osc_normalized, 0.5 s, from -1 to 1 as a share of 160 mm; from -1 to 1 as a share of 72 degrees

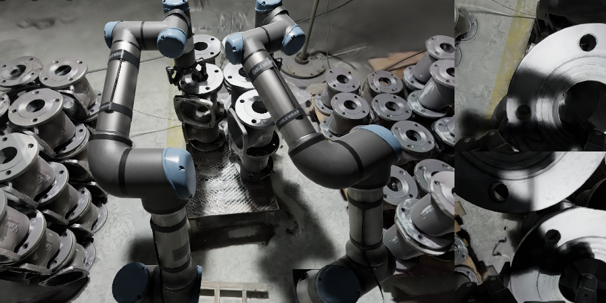R 713 -105 388, 11 -2 -99, 19 98 0, 74. L 667 173 388, 0 0 -100, 41 -91 0, 79. Camera -99 9 1069, 56 2 -83, 1 -100 -1

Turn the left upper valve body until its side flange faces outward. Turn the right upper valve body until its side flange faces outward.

[0.100, -0.031, 0.003, -0.001, -0.007, 0.059, -0.67, 0.086, 0.041, 0.000, -0.001, 0.001, -0.217, -0.77]
